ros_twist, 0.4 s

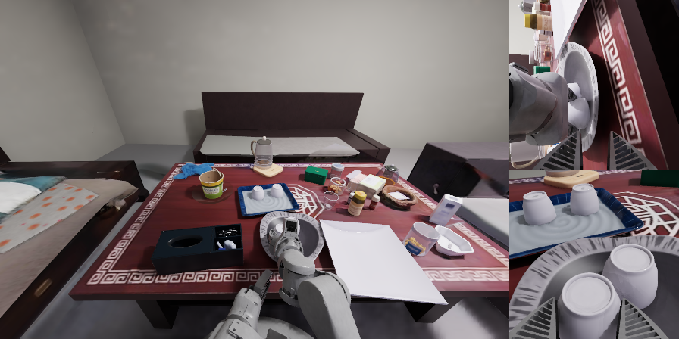R 524 -86 43, 82 -4 -57, -11 -99 -8, 62. L 322 -17 86, 82 -38 -43, -38 18 -91, 27. Base. Camera 37 24 624, 87 0 -50, 1 -100 1

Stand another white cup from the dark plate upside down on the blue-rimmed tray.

right_twist: {linear: {x: -0.012, y: 0.008, z: 0.050}, angular: {x: -0.07, y: 0.03, z: 0.03}}
right_gripper: {position: 0.058}
left_twist: {linear: {x: 0.000, y: 0.000, z: 0.000}, angular: {x: 0.00, y: 0.00, z: 0.00}}
left_gripper: {position: 0.028}
cmd_vel: {linear: {x: 0.000, y: 0.000}, angular: {z: 0.000}}
